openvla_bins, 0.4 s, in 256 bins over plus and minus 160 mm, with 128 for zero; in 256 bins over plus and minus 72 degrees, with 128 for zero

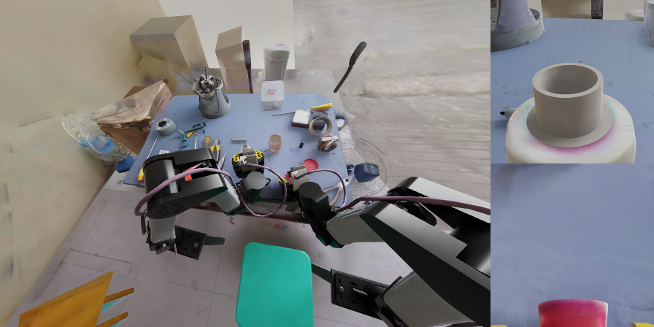R 178 60 580, -18 -52 84, 96 -28 3, 47. L 9 -35 582, -9 -83 55, 99 -14 -5, 65. Camera 568, -12 -48 -87

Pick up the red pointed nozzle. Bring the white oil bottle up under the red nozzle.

127 128 128 128 128 128 29 129 128 128 128 128 128 72
